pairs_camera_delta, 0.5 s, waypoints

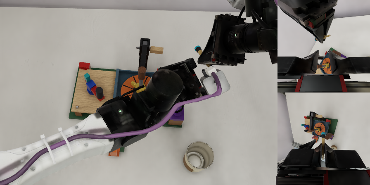R 154 -81 671, -41 -9 91, 90 12 42, 9. L 116 -51 682, 65 -52 56, 49 84 22, 39. Camera 863, 4 -44 -90

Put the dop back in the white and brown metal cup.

R: position x=+11 y=-10 z=+18 rotation rx=-4.8 ry=-2.5 rz=+15.8 grip=-9 | L: position x=+41 y=+30 z=+20 rotation rx=+12.3 ry=+5.1 rz=-0.1 grip=-1
